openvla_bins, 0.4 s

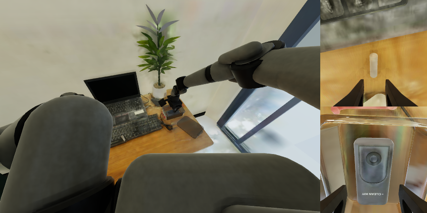R 95 15 691, 0 69 72, -36 -67 65, 55. L -494 72 676, -18 71 69, 17 71 -69, 23. Base. Camera 569, 0 -70 -72

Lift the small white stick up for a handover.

129 123 123 128 129 128 160 128 127 128 128 128 128 65 128 128 128
